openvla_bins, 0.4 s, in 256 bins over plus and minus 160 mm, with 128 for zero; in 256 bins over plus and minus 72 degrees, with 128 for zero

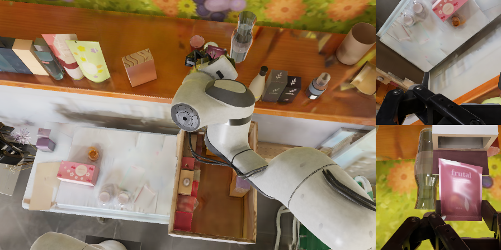R 82 -212 933, 26 -57 78, -96 -26 13, 55. L -465 49 875, 24 17 95, -62 -73 29, 87. Camera 1350, 0 -37 -93

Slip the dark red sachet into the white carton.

128 129 130 128 128 128 43 128 128 128 128 128 128 253
